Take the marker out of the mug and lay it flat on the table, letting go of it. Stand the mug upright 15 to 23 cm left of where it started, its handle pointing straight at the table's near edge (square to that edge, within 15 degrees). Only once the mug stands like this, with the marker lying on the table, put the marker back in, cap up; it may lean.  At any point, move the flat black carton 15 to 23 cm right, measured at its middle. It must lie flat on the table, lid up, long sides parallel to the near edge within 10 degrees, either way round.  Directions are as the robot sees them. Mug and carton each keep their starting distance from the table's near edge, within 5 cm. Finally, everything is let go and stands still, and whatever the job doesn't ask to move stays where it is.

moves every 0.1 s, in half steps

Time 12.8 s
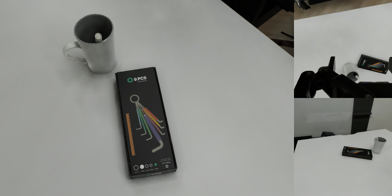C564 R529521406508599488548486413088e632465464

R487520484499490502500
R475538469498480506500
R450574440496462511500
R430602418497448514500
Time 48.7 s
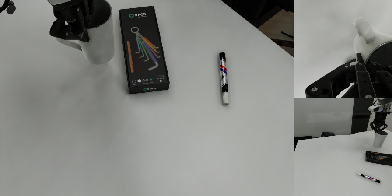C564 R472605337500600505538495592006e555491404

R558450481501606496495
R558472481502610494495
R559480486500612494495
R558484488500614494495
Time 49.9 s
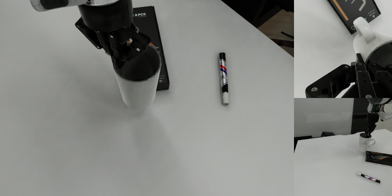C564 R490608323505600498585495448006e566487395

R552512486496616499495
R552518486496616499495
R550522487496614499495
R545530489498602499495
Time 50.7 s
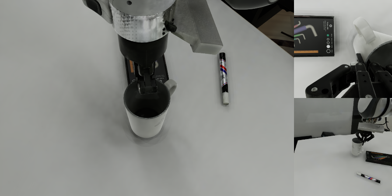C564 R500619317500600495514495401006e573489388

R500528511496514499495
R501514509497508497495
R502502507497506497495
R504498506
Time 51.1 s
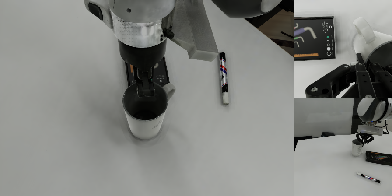C564 R500622317500600495511495401006e573491387

R504498506
R504498506
R504498506
R503498508
R502498507
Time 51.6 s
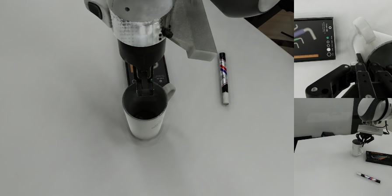C564 R500622317501600494510494401006e573491387

R504496506
R505496504
R507496503
R508496501
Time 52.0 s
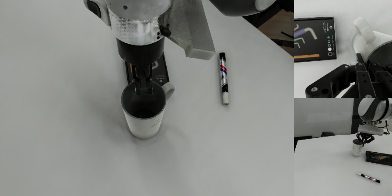C564 R499622318501600494509494401006e572491387

R506496500
R506496500
R503496499
hold
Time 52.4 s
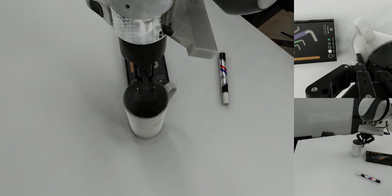C564 R500622318501600493509493401006e572490388

hold
R498496499
hold
hold
hold
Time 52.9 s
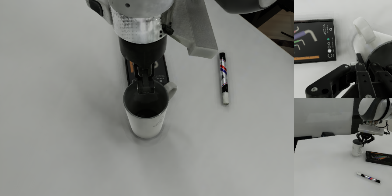C564 R500621318501600493509493401006e572490388

hold
hold
R499502502502500501535
R499502502502500501535
R499502502502500501532
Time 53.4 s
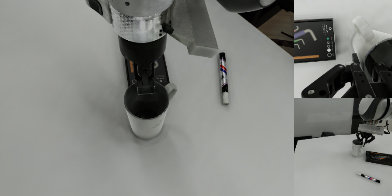C564 R500620317501600493509493401024e573490388

R499506504502500501521
R500510504502500501512
R500512504
R500510504
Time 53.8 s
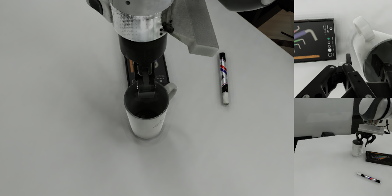C564 R500620318501600493509493401040e573489388

R499508502
R496506499
R497504497
R495504496
R497504497
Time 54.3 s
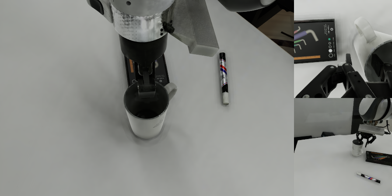C564 R500621318501600493509493401040e573489388

R497504497
R499476497
R499446497
R499414497
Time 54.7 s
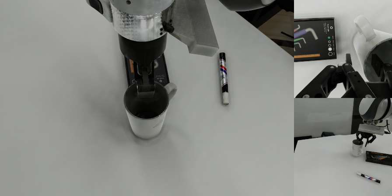C564 R500619318500600493510493401040e573489389

R503388499
R511388515503500497507
R519398529504500495507
R536424574507500494515
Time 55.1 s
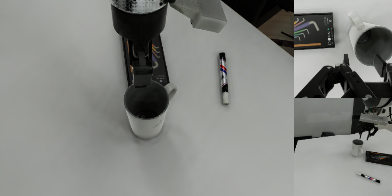C564 R498605318498600492510493401049e576482393

R554446617507498494510
R569482652508496495518
R578508666508494497510
R577548659505492498516
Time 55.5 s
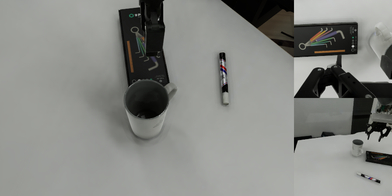C564 R504605336500600497510497401069e580475401

R576578650503492497508
R567604634503492499513
R557620622501492498506
R546616599499494497509
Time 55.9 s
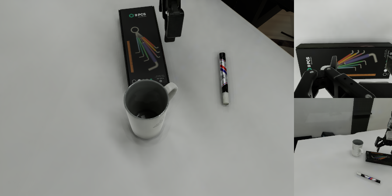C564 R513621357500600500513500401083e580473404

R534614579
R523594553499496497506
R514576535
R507544515
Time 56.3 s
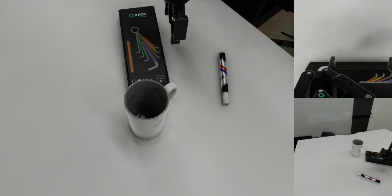C564 R517635366500600501514501401088e575478400

R503522503
R501504498
R500498496
R500496496
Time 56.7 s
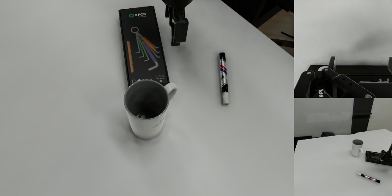C564 R517637367500600501514501401088e573479399

R500496496
R499496497
R499496497
R499496497
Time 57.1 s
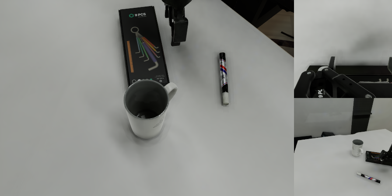C564 R517637367501600500515500401088e573479400

R500496496
R501496496
hold
hold
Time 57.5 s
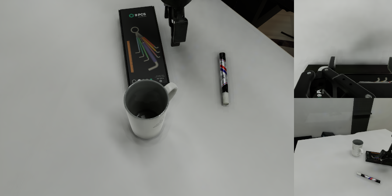C564 R517637366501600500515500401088e573479400

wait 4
R501518503
R501536503
R497554503
R490568503
R477562500
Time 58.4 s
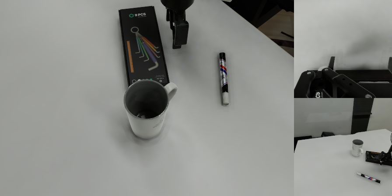C564 R518641367502600499514499401088e571481399

R465552495
R449538494500492504500
R437530491500486504500
R415526494500472504500
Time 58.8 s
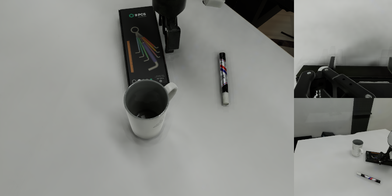C564 R513644366501600499518499402088e567485398

R399528496501458503500
R387528494502450501500
R380526489503446499500
R379524480503444499500
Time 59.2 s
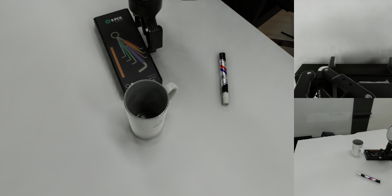C564 R498644366500600499541499409088e561489399

R384522473503444499500
R404516470502454501500
R423512471502464501500
R450514479503476499500
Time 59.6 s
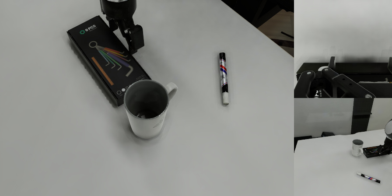C564 R486643363500600499559499419088e555493401

R471516485503486499500
R482520491503492499500
R488520493504494500500
R489520496504494501500
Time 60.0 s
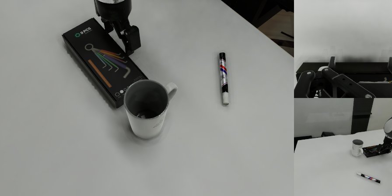C564 R484643362501600499562499421088e554494401

R491520496
R493518497
R494514498
R494508498
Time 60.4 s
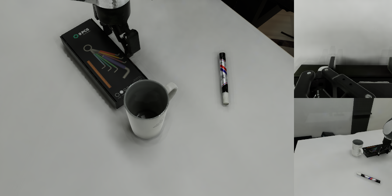C564 R483645361500600500564500423088e553496400

R496502499
hold
R500496500
R500496500
R500496500
R500496500
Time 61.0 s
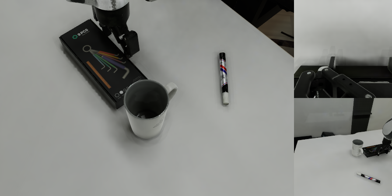C564 R483646361500600500564500423088e553497400

R502496501
R502496501
R502496501
R502496501
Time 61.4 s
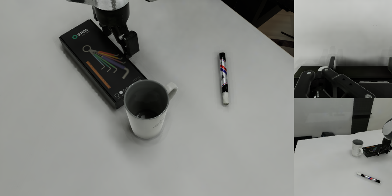C564 R483646361500600500563500423088e553497400

R502496501
R502496501
R502496501
R501496503
R502496501
R501496503
R501498503
R503498503
R503500503
R503500503
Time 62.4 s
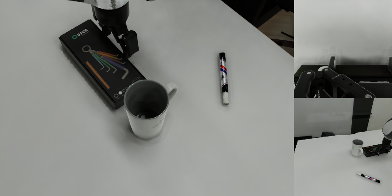C564 R482645361500600500563500423088e553496400

R503500503
R503502503
R503502503
R503502503
hold
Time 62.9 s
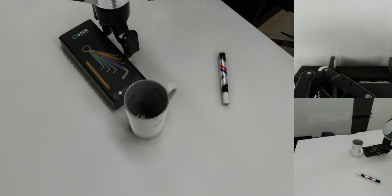C564 R483645361500600500563500423088e553496400

hold
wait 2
R511484511
R525468520
R528442521
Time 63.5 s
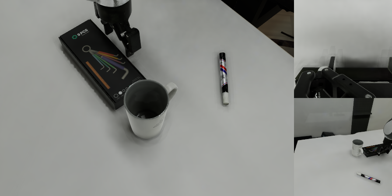C564 R484644362500600500563500422088e554494401

R529420519
R557422509505488493500
R589430502511478487500
R634458484520464480495
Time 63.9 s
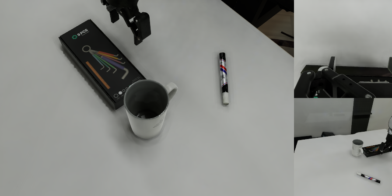C564 R491634363502600502568500426088e560486404

R666480467524454475495
R679500446529446475492
R677510432533444474500
R662512416536442477494
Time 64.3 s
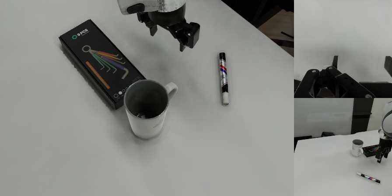C564 R518633355511598518585500448079e569483399

R644512401539444481500
R619510382540446485494
R601514367538448489500
R578520371535454492495
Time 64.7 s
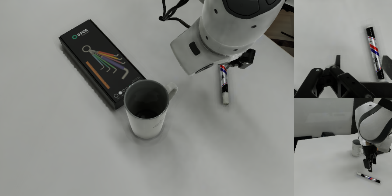C564 R540631339510592538597500475072e576487389

R560526380534460494500
R538528405527470495500
R520526424522478498500
R506524451516488497500
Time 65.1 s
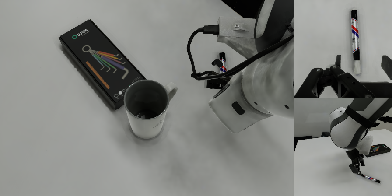C564 R548633326503587550600501492071e580496379

R496518471511494498500
R494514483508498497500
R496510488506498496500
R497508490506498496500
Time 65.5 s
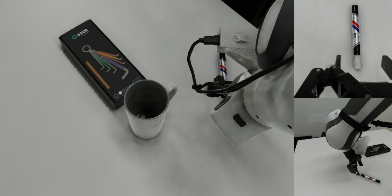C564 R548634324503586551600501492071e580500377

R498508493506498496500
R497508490
R500508489
R500504489
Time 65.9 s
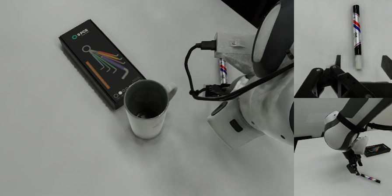C564 R547635324503584553600500493071e579502375

R503500493
R503496497
R504496500
R506496500
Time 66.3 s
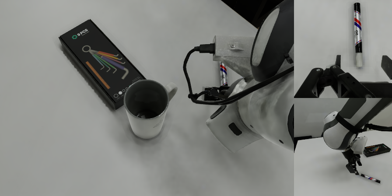C564 R547635323503584554600500494071e579503375

R506496502
R506496502
R503496503
R501496503
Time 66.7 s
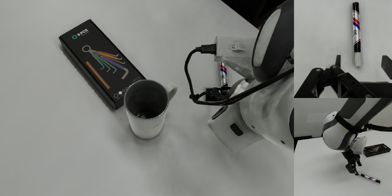C564 R548635323504584553600500494071e579503375

R500496504
R500496504
R499496504
R499496504
R499496504
R500496504
R500498504
R500498504
hold
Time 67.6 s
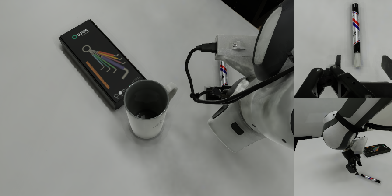C564 R548635323504584553600499494071e579502375

hold
hold
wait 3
R500518500
R501534503500496500500
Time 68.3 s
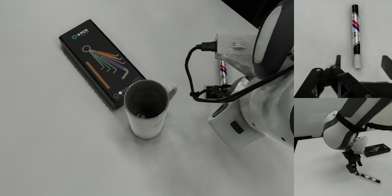C564 R548635324504584554600499493071e579502375

R501546503
R498556499
R497558497
R494556493
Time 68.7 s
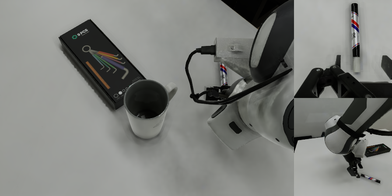C564 R549639326505584554600499494071e579504374

R493542491497496503488
R492532488497496503488
R490522488497496503481
R490518488497496503490
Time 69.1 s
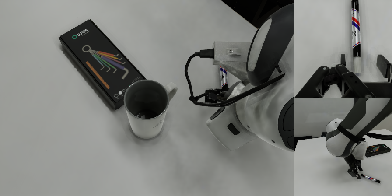C564 R549642326505584554600498494053e579505374

R490518488497496503481
R491518490497496503490
R492518493499496502460
R493514495499496502463
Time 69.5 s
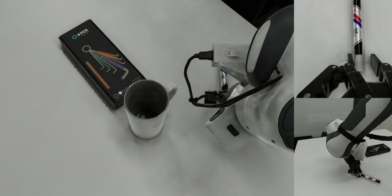C564 R549643325504585553600499495030e579506374

R496510494501498503465
R496504494499498502476
R496502494500500500486
R497502497500500500487
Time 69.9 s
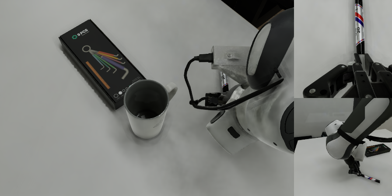C564 R548644325502585553600500496014e579506373

R499502497500500500487
R500502500500500500487
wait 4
R500472500
R500444500
R494404498496498499490
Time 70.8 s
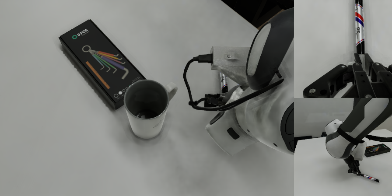C564 R547643323502585552600500496013e579505374

R492366499492496499490
R481332499481492499490
R473314505473490498490
R462304509463486497490
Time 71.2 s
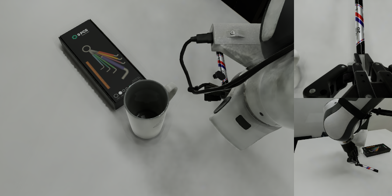C564 R542624318499590544600501501013e580494380

R459304508453482495490
R452314503439478492490
R448326497428474488490
R435346491416468483490
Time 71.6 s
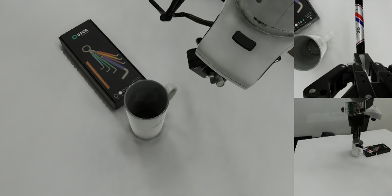C564 R530597311498599513599500513014e581478396

R430368488411466481490
R451410501433474485490
R452436497437474485490
R477462493453480489490
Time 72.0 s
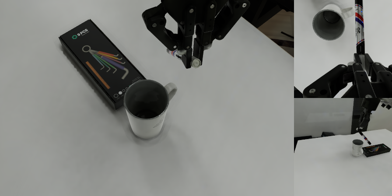C564 R517584308509597476596498528014e579471409

R468462477444476483490
R475468482456482488490
R458470476450480485490
R449472466445478481490
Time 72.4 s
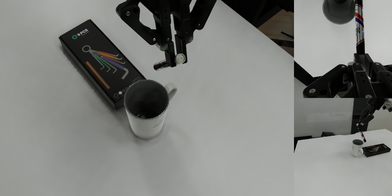C564 R511580306519587455593500538014e574472412

R454476463450480479490
R459480467458482480490
R478482473471488485490
R497480475482492491490
